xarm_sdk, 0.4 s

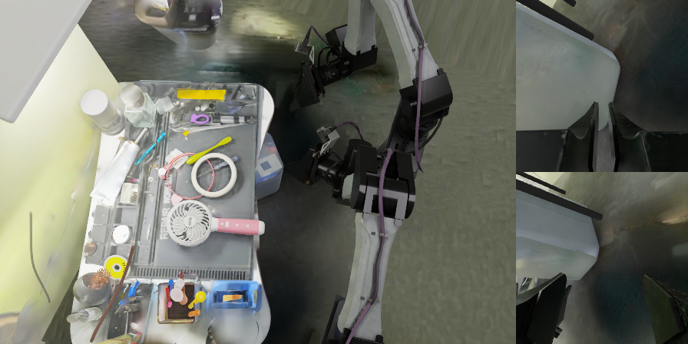R 284 -307 -167, 75 61 -27, 18 -58 -79, 82. L 229 -136 -199, 94 -15 -32, -34 -65 -68, 10. Camera 189 193 814, 11 -27 -96, -93 -37 0
right.set_servo_cartesian([284.4, -306.8, -166.7, -108.9, -33.1, -40.4])
right.set_gripper_position(805)
left.set_servo_cartesian([228.6, -136.2, -198.8, -115.0, -41.2, -82.2])
left.set_gripper_position(101)

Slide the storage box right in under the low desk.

right.set_gripper_position(806)
left.set_servo_cartesian([261.7, -106.4, -198.7, -114.9, -41.4, -76.5])
left.set_gripper_position(91)
